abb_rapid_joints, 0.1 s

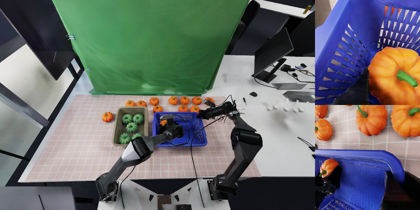R joints -14 113 -82 40 62 -29, 428 -272 92, 25 52 -82, 1 -85 -53, 19. L joints -57 132 -102 45 64 -93, 385 -27 42, 60 25 -76, 31 -95 -7, 75. Camera -68 57 852, 62 -3 -78, -1 -100 3
T_ROB_R: MoveAbsJ [-14.3,112.9,-82.0,40.4,62.0,-28.8], vmax, fine, tool0;
T_ROB_R: g_MoveTo 18.5;
T_ROB_L: MoveAbsJ [-56.5,131.7,-102.1,45.1,63.6,-93.4], vmax, fine, tool0;
T_ROB_L: g_MoveTo 74.6;

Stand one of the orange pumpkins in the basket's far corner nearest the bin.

T_ROB_R: g_MoveTo 13.2;
T_ROB_L: MoveAbsJ [-56.7,132.4,-101.0,46.2,62.4,-95.1], vmax, fine, tool0;
T_ROB_L: g_MoveTo 88.0;
